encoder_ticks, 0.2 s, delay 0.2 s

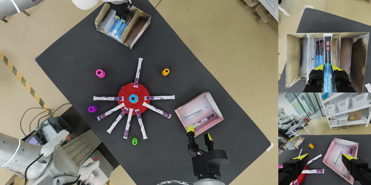R joints 29 -26 -25 122 -14 89 -3, 704 -264 201, 56 53 -64, 37 -85 -37, 85. L joints -10 -59 32 51 19 19 -19, 799 358 94, 0 0 -100, 34 -94 0, 16. Camera 601 -7 845, 3 4 -100, 77 -64 0
2373,1752,1765,3431,1884,3056,2015,85,1933,1373,2415,2624,2263,2269,1834,16

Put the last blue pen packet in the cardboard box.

2373,1752,1765,3431,1884,3056,2015,85,1942,1371,2414,2618,2262,2271,1842,0
